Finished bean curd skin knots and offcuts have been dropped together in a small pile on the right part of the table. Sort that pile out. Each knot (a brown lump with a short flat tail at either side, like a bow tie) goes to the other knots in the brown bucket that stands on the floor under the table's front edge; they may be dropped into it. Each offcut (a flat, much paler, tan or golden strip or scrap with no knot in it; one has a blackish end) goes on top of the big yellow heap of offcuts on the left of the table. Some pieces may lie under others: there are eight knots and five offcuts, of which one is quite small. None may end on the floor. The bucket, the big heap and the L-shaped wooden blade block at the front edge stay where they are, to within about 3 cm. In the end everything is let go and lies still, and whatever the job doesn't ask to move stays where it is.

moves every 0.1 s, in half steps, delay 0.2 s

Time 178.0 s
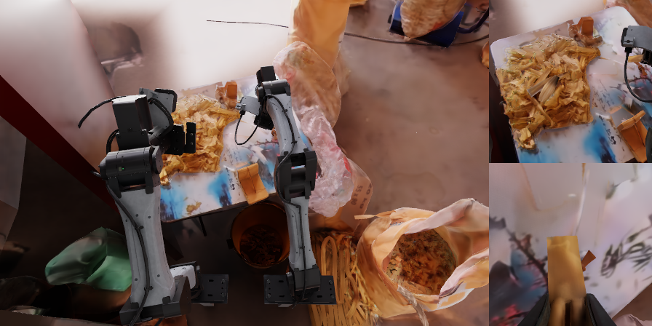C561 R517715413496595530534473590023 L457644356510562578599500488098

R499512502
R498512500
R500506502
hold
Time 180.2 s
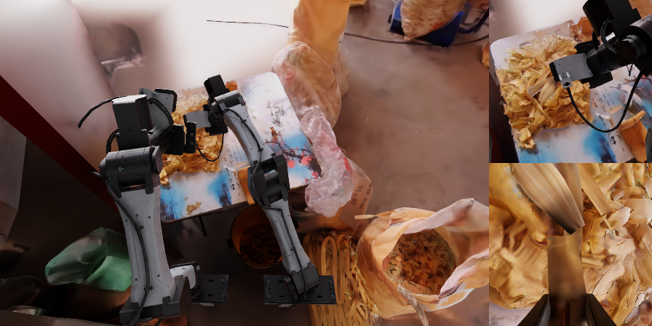C561 R458715404453584526469456585023 L457644356510562578599500488098

R440530484504472509500
R471518493501484506518
R486506495501492504518
R489496499503496503512
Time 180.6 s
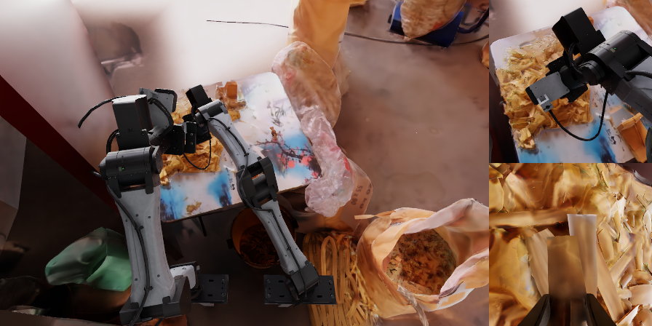C561 R446720400445582519457453577029 L457644356510562578599500488098

R491496498
R493496498
R495498495
R495494495
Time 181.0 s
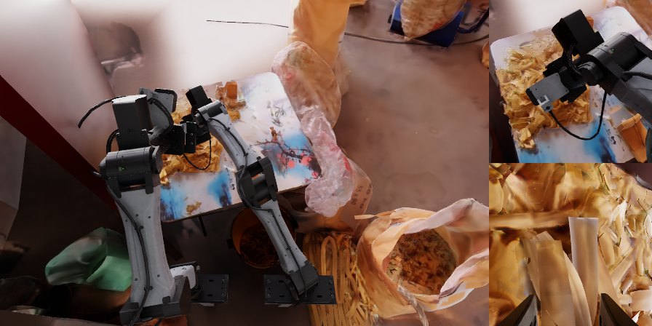C561 R446721401445581519457452576040 L457644356510562578599500488098

R495490495
R495488497
R497490497
R497488497
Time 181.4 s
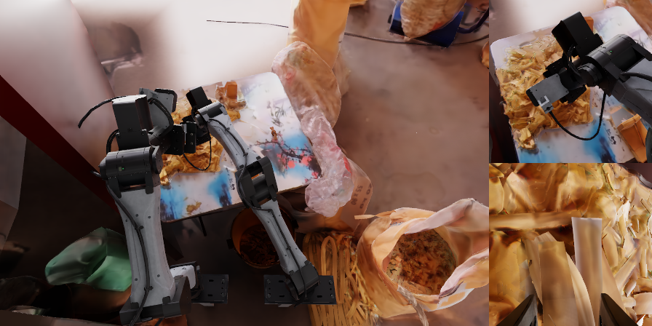C561 R445722400444581519456453576040 L457644356510562578599500488098

R497488497
R500486498
R500486500
R502488501
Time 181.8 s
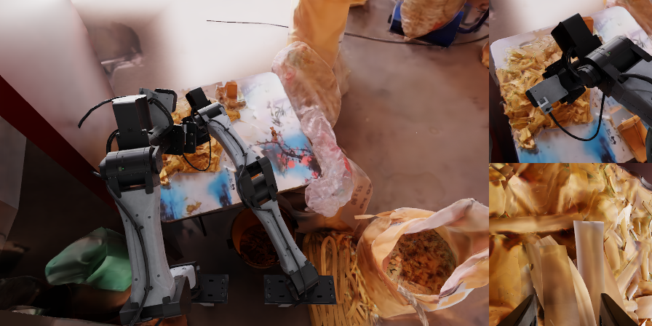C561 R445722400444581518456453576040 L457644356510562578599500488098

R502492501
R502494501
hold
hold
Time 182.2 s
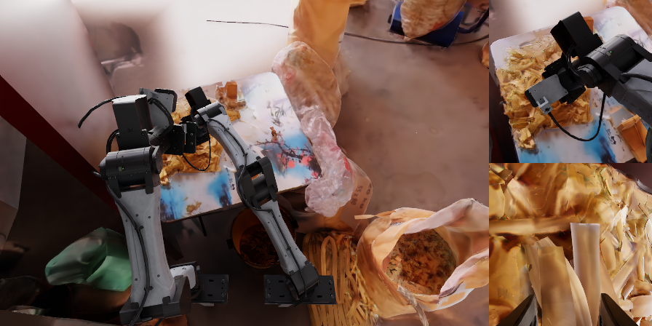C561 R445720400444580519456452576040 L457644356510562578599500488098

hold
R512478505499506502500
R523454509501514504500
R566442531489542505500
R603438548479572505500
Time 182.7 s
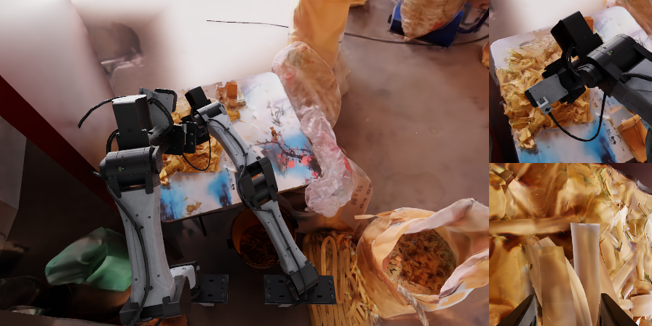C561 R445719399444581519456452576040 L457644356510562578599500488098

R641466567468596504500
R662502570457608501500
R663534557451612500500
R656548547449612503500
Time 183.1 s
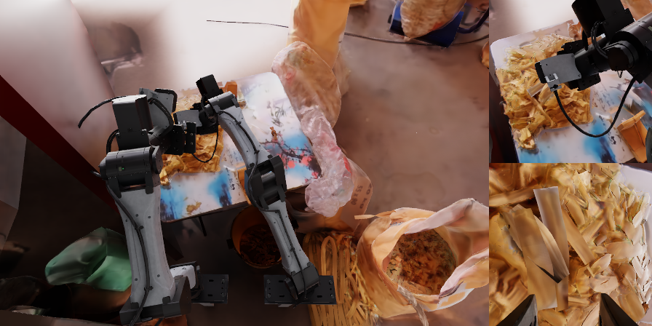C561 R461707408449580531488458590040 L457644356510562578599500488098

R652550537452614504500
R652552531453614504500
R657556524455616503500
R660560519457618503500
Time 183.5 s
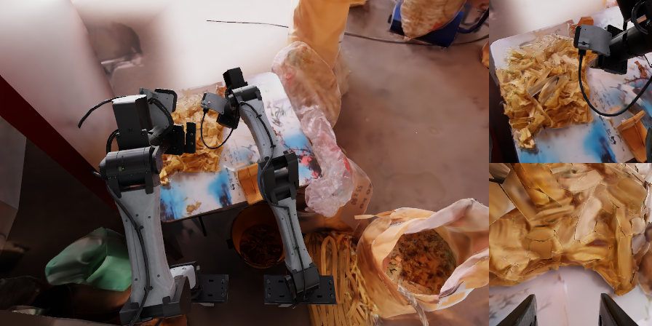C561 R485712415464586535538479590040 L457644356510562578599500488098

R660566513461618502500
R661572506461618502500
R648582499463610499500
R637588494465604499500
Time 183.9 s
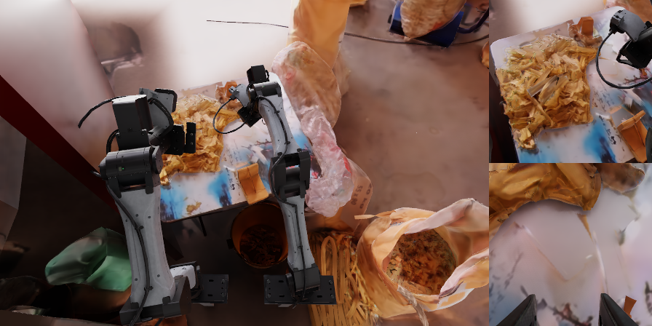C561 R511715418483592535584495554040 L457644356510562578599500488098

R603588492470580497500
R576584491474562496500
R547568492482538494500
R530558496486524495500
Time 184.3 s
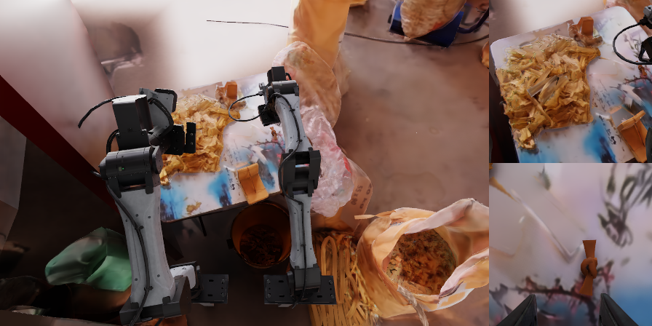C561 R526720417493595530598500522040 L457644356510562578599500488098

R520550499490514494500
R518550497490510494500
R516550498490510494500
R518550497490508494500
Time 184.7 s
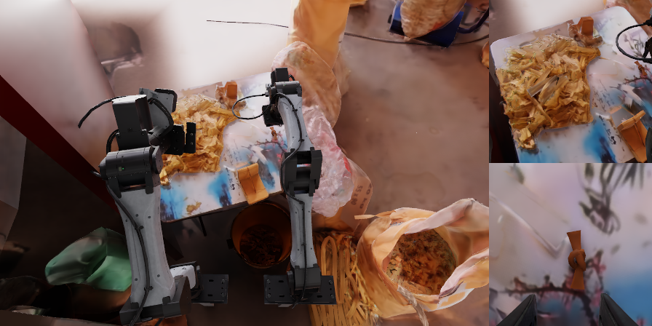C561 R527721417494596529599501515040 L457644356510562578599500488098

R514548498490506494500
R510538498493504496500
R506520499
hold
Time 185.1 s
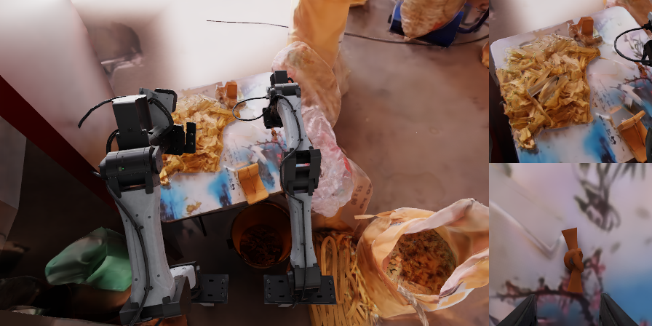C561 R529728416497597524599500513040 L457644356510562578599500488098

R501488506
R500488506
R499488504
R499488504
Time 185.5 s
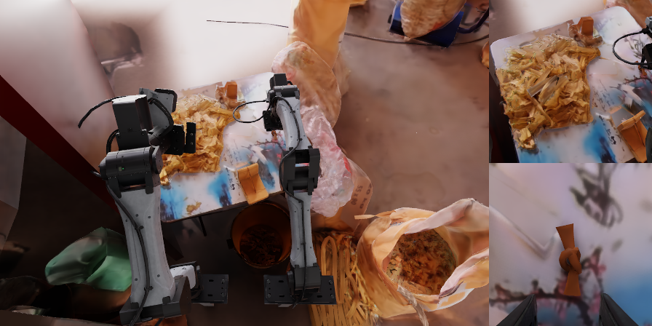C561 R529729416498597523599499512040 L457644356510562578599500488098

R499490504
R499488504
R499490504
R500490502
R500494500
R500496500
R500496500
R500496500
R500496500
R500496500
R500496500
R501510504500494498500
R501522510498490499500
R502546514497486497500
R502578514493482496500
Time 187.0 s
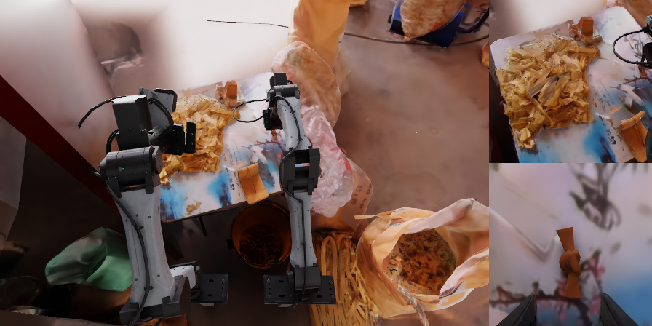C561 R529727417498597526599499513040 L457644356510562578599500488098

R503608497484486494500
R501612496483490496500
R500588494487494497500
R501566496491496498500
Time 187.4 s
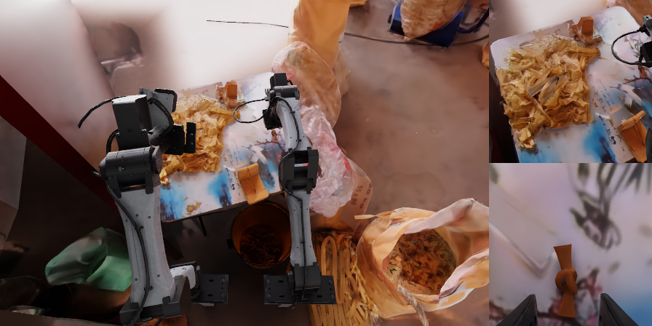C561 R529734419498597525598497518040 L457644356510562578599500488098

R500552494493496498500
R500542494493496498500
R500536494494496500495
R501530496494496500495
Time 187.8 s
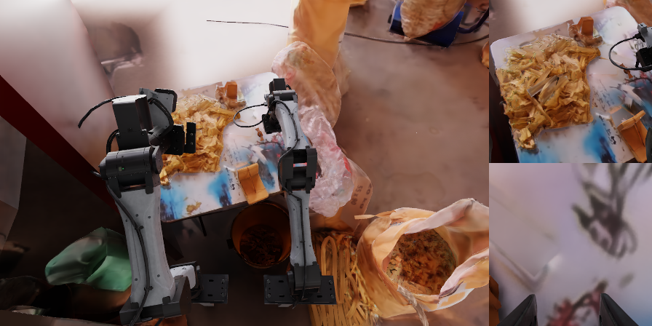C561 R529738419498597523598497519040 L457644356510562578599500488098

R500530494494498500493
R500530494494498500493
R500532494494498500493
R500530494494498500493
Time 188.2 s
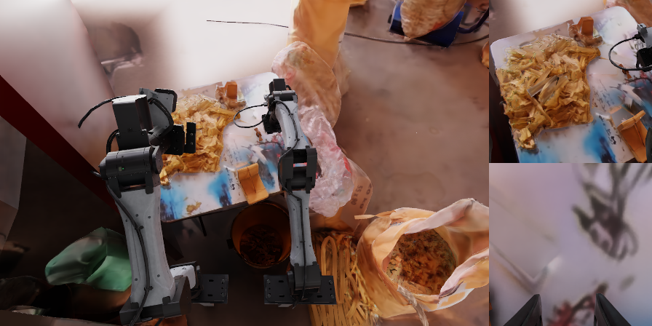C561 R529738420498597524598497520031 L457644356510562578599500488098

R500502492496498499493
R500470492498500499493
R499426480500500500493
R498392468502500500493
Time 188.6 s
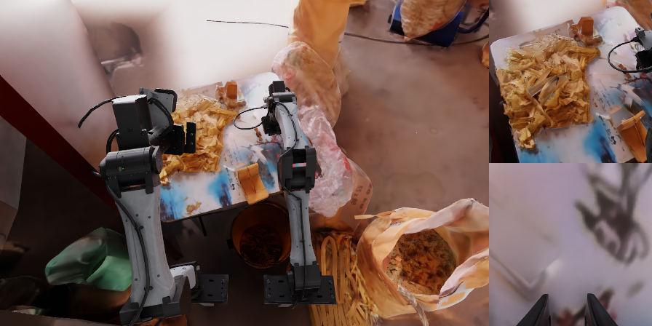C561 R529741419498598521598497521022 L457644356510562578599500488098

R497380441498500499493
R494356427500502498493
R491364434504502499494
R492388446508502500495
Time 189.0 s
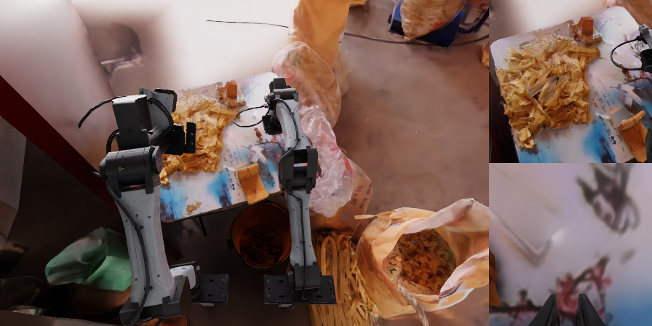C561 R530731413498598517598498521012 L457644356510562578599500488098

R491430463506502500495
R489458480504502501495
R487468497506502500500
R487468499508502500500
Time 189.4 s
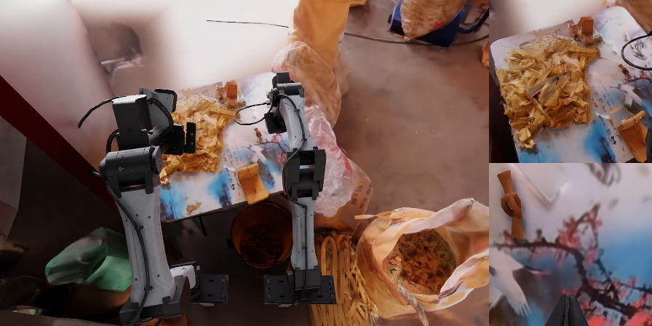C561 R530721406498598518598498521000 L457644356510562578599500488098

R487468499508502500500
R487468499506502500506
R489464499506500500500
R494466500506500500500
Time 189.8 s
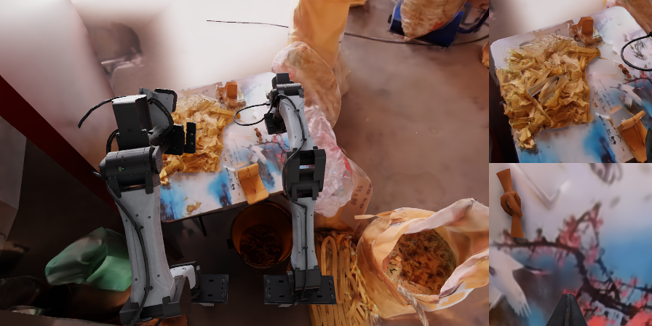C561 R530722406498598518598498520000 L457644356510562578599500488098

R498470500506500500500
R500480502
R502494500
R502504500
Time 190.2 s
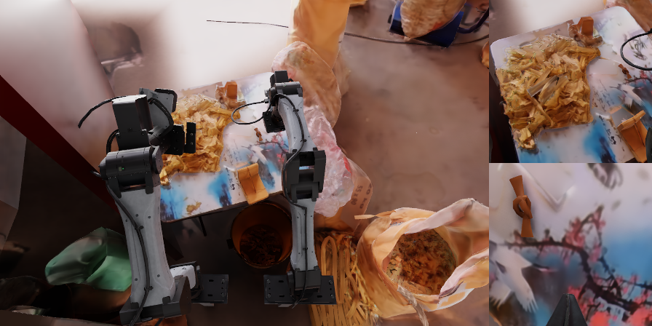C561 R528717406498598522598497520000 L457644356510562578599500488098

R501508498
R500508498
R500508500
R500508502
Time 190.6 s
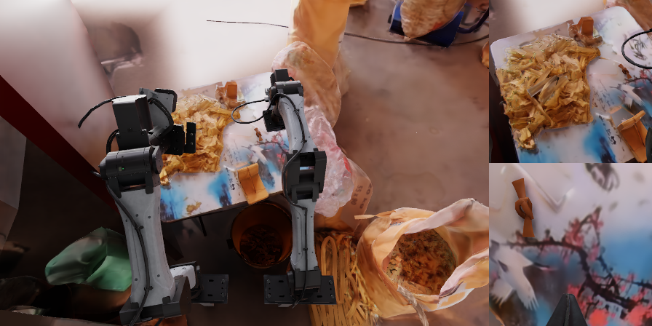C561 R529716406498598521598497520000 L457644356510562578599500488098

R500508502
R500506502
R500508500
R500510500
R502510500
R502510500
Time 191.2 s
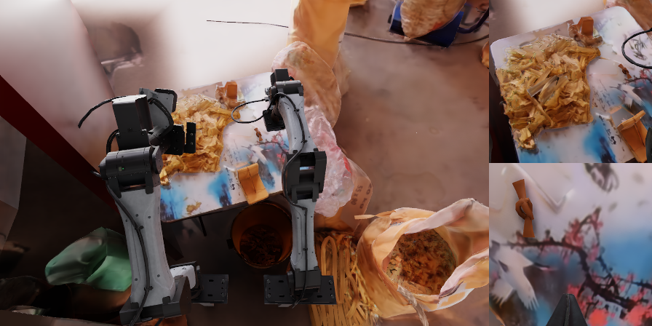C561 R529716406498598522598497520000 L457644356510562578599500488098

R500510500
R500510500
R500508500
R477512514500496500538
R453516526500492502538
R429540539503484503522
R416560536501480506500
R435564521499482504500
R457550519503486505500
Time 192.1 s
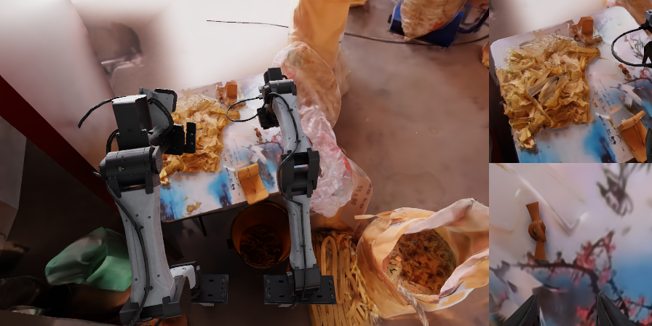C561 R519723412496597522596497527037 L457644356510562578599500488098

R479522516505492505500
R489504513505496505500
R491488513507496504500
R492488510505496505500
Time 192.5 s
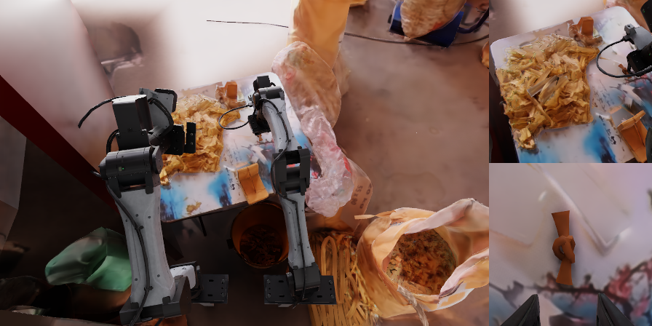C561 R516729413495598521595498530037 L457644356510562578599500488098

R492490508505496505500
R492490508505498505500
R493492506
R497494503
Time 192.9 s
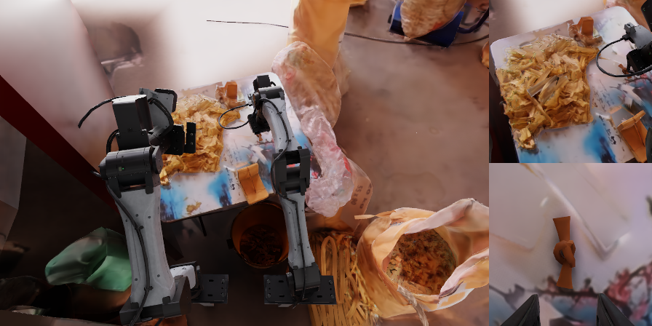C561 R516729414494597523595499531037 L457644356510562578599500488098

R498494500
R500494498
R501494496
R501496498
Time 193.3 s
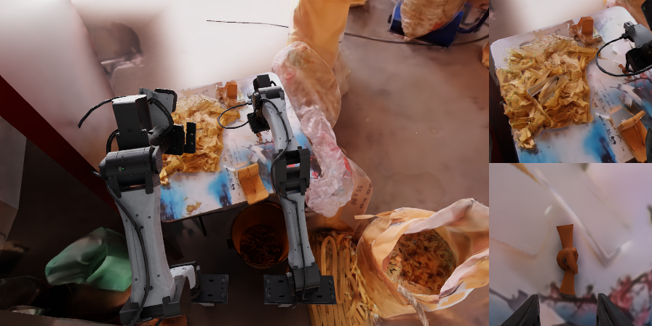C561 R515728415493597524595499531037 L457644356510562578599500488098

R501494498
R500488502
R500486502
R500488502
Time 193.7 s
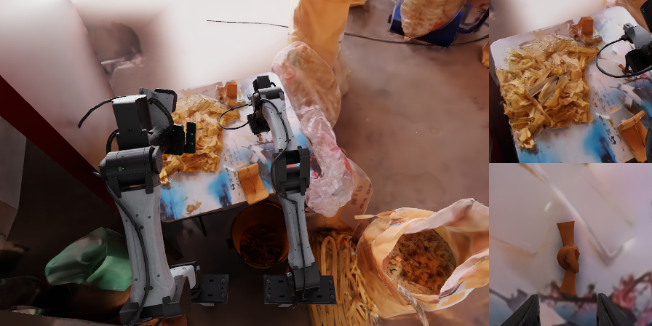C561 R515730414493597523595500531037 L457644356510562578599500488098

R500488502
R500488502
R500488502
R500492500
R500496500
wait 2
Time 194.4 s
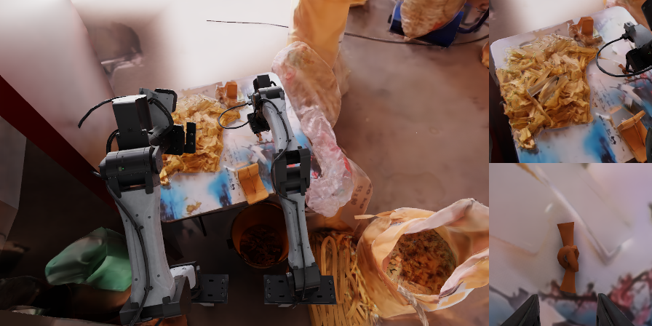C561 R515728414493597524595499531037 L457644356510562578599500488098

R500504500
R500506500
R498518507
R495532514496500499500
R495556520
R494592516493500498500
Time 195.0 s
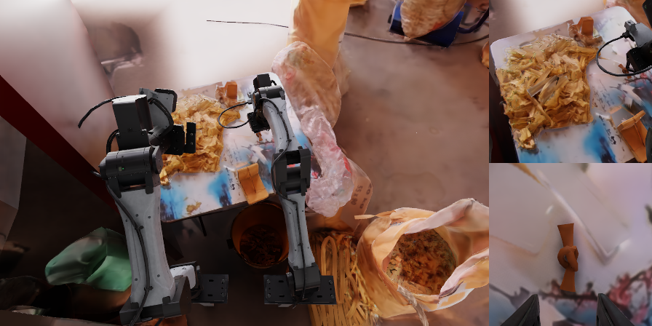C561 R515725415492596526595499531037 L457644356510562578599500488098

R497620495483500496500
R499618494484500496500
R497588503491500498500
R497572503493500498500
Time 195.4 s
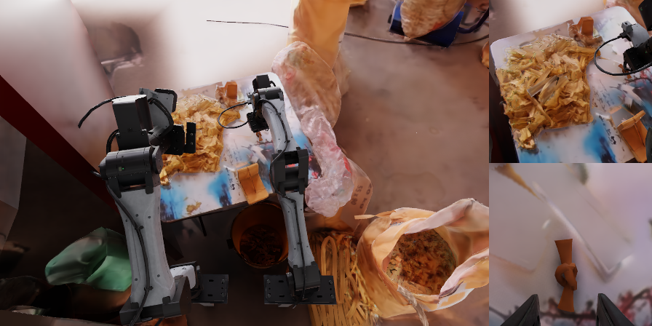C561 R515733417493597525595499531037 L457644356510562578599500488098

R496560501493500498500
R497560497493500498500
R499558494491500498495
R499558494491500498495
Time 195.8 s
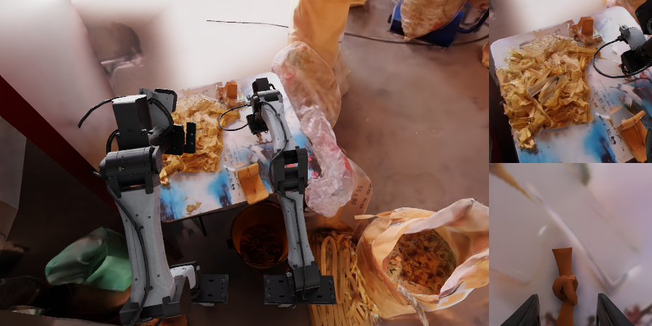C561 R514736418493597525595499531036 L457644356510562578599500488098

R497546497493500498493
R497546497493500498493
R499546494493500498493
R499546494493500498493
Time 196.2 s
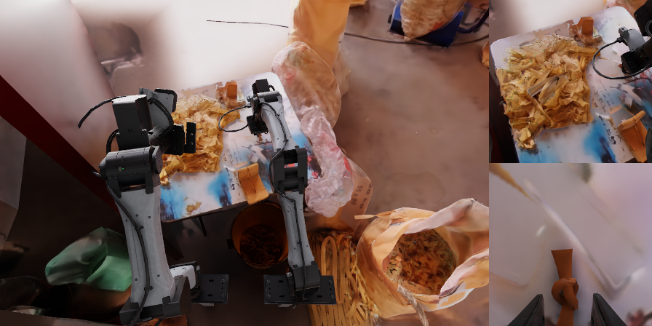C561 R514736418493597525595499531028 L457644356510562578599500488098

R498522492493500498493
R499492490493500496493
R507442478497500495493
R514396465501500496493
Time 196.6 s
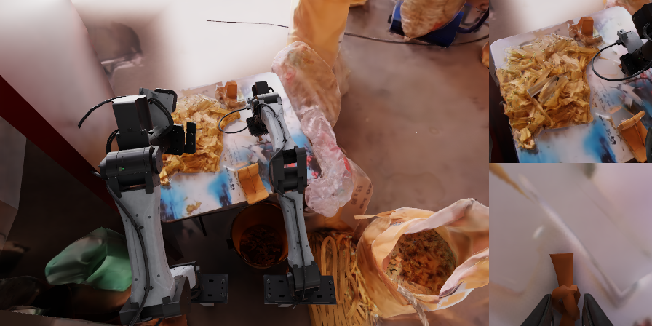C561 R514739418493597523595499531017 L457644356510562578599500488098

R526382440497500495494
R532362430499500494495
R530374441503500495495
R530400447503500495495
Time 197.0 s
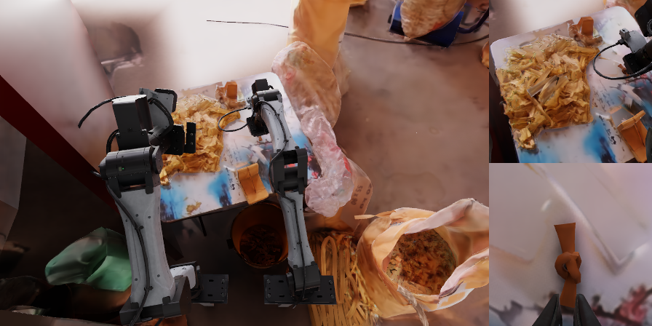C561 R516727411495598520595499531007 L457644356510562578599500488098

R524442465501500496495
R519468477
R515478488
R516476490
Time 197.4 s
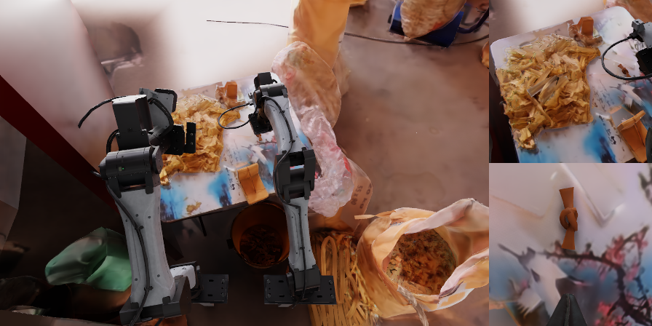C561 R517720407496598520595498532000 L457644356510562578599500488098

R514476490501502498506
R514476490
R512474491
R509472496
R506478500
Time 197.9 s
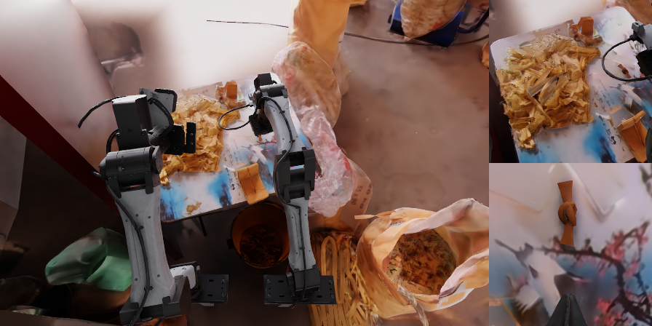C561 R518719405497598520595497532000 L457644356510562578599500488098

R504492501
R502504501
R500506500
R500506500
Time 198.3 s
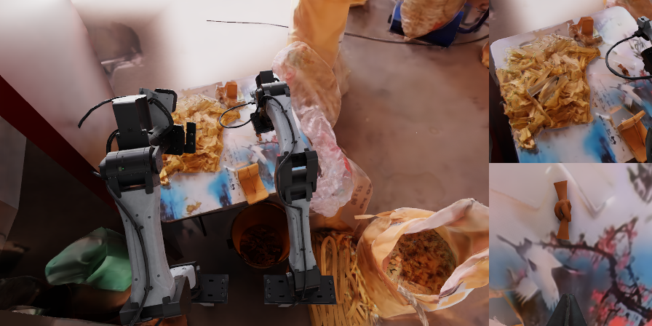C561 R519716405497598521595496531000 L457644356510562578599500488098

R500506500
R499504502
hold
hold
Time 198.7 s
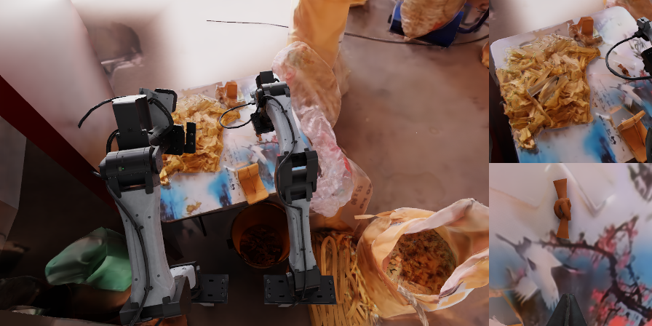C561 R519717405497598521595496531000 L457644356510562578599500488098

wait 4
R491508521500498502536
R483514539503496503536
R479544549501496506522
R478586536495494505500
R483596515489494505500
R484580510493494506500
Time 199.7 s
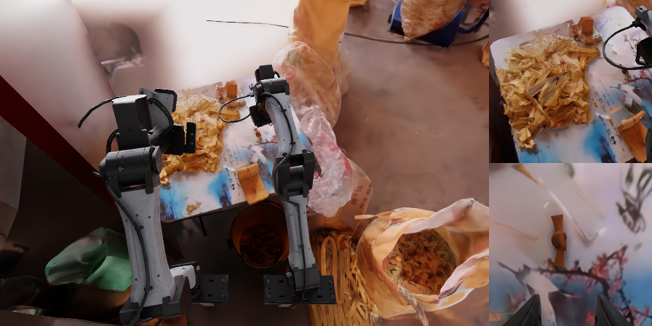C561 R517718413495596527595496532036 L457644356510562578599500488098

R485550508495496505500
R487532507
R490516509
R491518504
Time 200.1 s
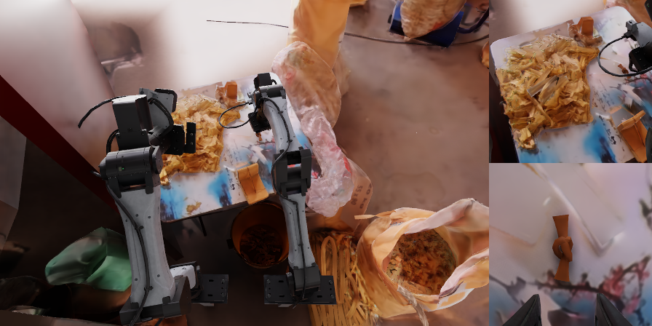C561 R516725414494597524594497533036 L457644356510562578599500488098

R492522502
R492526500
R494522500
R496514501
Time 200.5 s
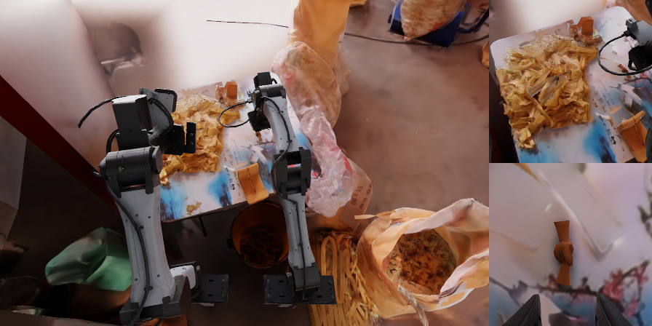C561 R515727414493597523594498534036 L457644356510562578599500488098

R496502501
R499496502
R499496502
R500494500
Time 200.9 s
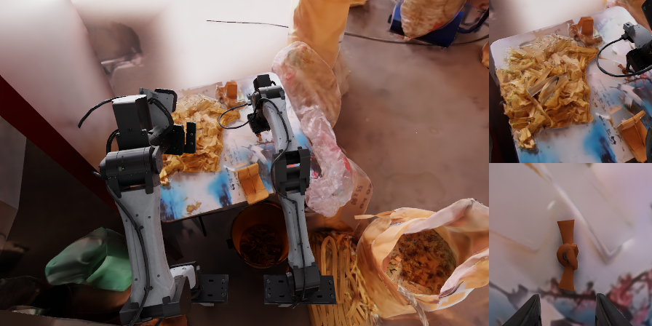C561 R515728414492597522594499534036 L457644356510562578599500488098

R500496500
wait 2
R498510507
R495524512
R492548518
R494574516
R497576511
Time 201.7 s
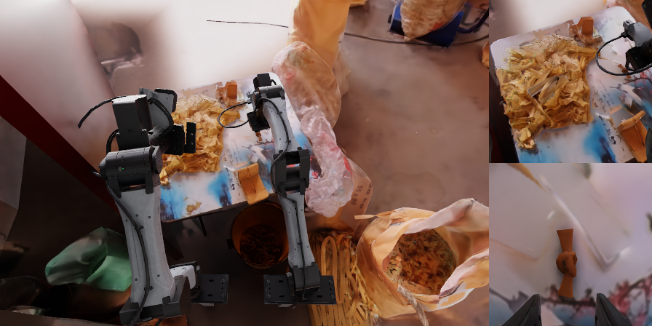C561 R515729416492597524594499534036 L457644356510562578599500488098

R498566507496500499500
R499550502
R499538502
R500530498
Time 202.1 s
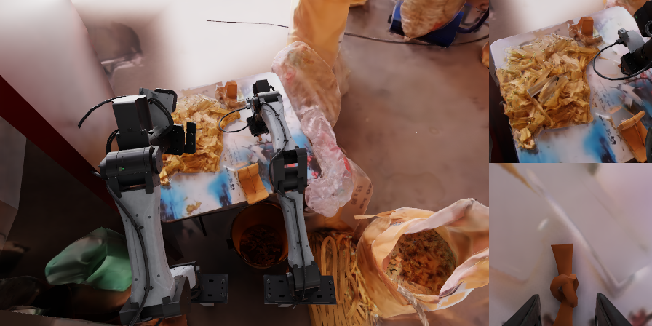C561 R514738418492597523594499534036 L457644356510562578599500488098

R500526494
R500522494
R500518494
R500514494
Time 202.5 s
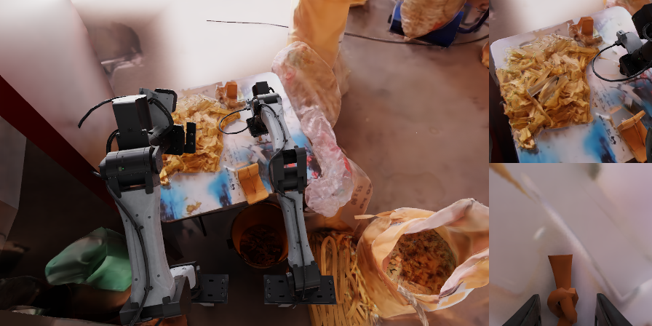C561 R514740418492597523594499534036 L457644356510562578599500488098

R500514494
R500514494
R500510494
R500510494
